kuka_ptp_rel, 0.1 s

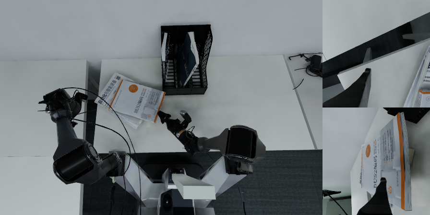R joints 75 110 -33 42 -55 63, 223 53 92, 72 57 -39, -16 -41 -90, 67. L joints 32 82 -59 3 61 -41, 232 447 166, 10 17 -98, 94 -33 5, 101. Camera -18 56 901, 34 1 -94, -2 -100 -2

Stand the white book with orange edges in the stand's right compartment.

R: PTP_REL {A1 0.35, A2 0.43, A3 -0.05, A4 0.20, A5 -0.39, A6 0.25}
R: GRIP(66.7)
L: PTP_REL {A1 -0.12, A2 -0.07, A3 0.04, A4 0.10, A5 -0.08, A6 -0.09}
